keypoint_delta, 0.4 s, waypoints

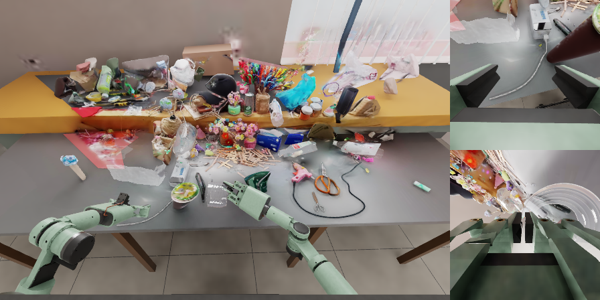R 5 695 488, -73 18 66, -41 65 -64, 4. L -328 663 378, 14 77 63, 97 1 -23, 75. Base. Head 0 45. Camera 787, 0 70 71, 100 0 0

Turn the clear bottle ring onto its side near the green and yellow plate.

R499505500497503496501497502 L500500500500500500500500500 B500500500 E500500
